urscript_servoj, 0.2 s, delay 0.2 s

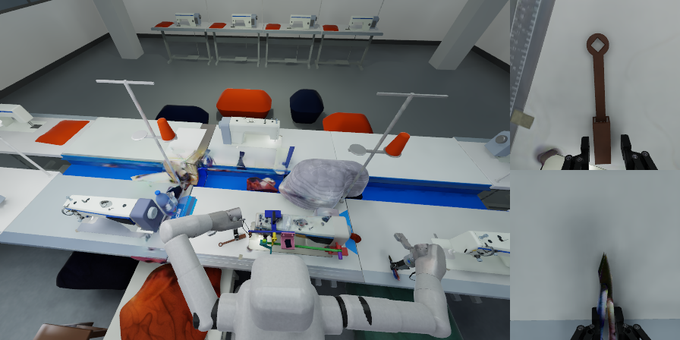R joints -10 77 -5 -55 28 53 57, 216 -704 25, 0 1 -100, -10 -100 -1, 15. L joints -110 33 136 -96 106 -53 26, 397 196 68, -2 5 -100, 95 32 -1, 34. Camera -42 72 1210, 64 0 -77, -1 -100 -1
servoj([-0.1758, 1.3502, -0.0956, -0.9523, 0.4862, 0.9304, 0.9915]) # right
rq_move(199) # right
servoj([-1.9228, 0.5756, 2.3815, -1.6790, 1.8523, -0.9257, 0.4479]) # left
rq_move(131) # left

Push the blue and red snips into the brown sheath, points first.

servoj([-0.1210, 1.3224, -0.1319, -0.9282, 0.4540, 0.9216, 0.9938]) # right
rq_move(223) # right
rq_move(129) # left
